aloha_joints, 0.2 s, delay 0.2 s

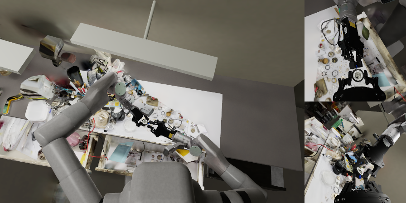R joints 4 38 -41 -109 -19 -18 6, 370 26 179, 48 88 1, 56 -31 77, 21. L joints -104 33 116 -79 -50 -3 -75, 388 58 189, -34 -46 -82, -81 59 0, 33. Camera 44 35 1190, 41 -2 -91, -4 -100 0
[-1.817, 0.577, 2.022, -1.384, -0.879, -0.057, -1.303, 0.47, 0.070, 0.672, -0.720, -1.896, -0.326, -0.317, 0.111, 0.30]

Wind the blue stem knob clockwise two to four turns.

[-1.817, 0.577, 2.022, -1.384, -0.879, -0.057, -1.303, 0.32, 0.127, 0.718, -0.778, -1.902, -1.213, -0.245, -0.203, 0.30]
